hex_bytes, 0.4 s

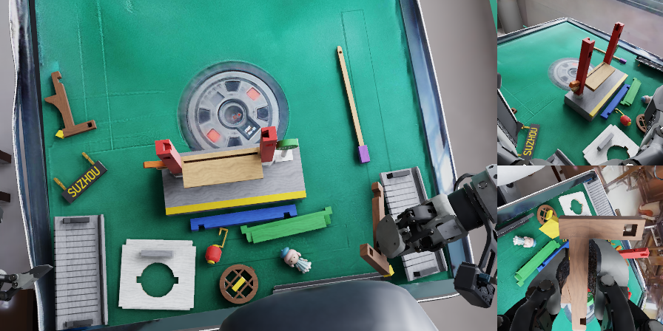R 201 809 21, -80 45 -40, -59 -71 38, 18. L -333 817 43, 70 3 71, 70 -16 -69, 120. Camera 1147, 0 98 17, 100 0 0

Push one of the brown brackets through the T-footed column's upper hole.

7748E28EC3E5863532FFF800800800800800800000
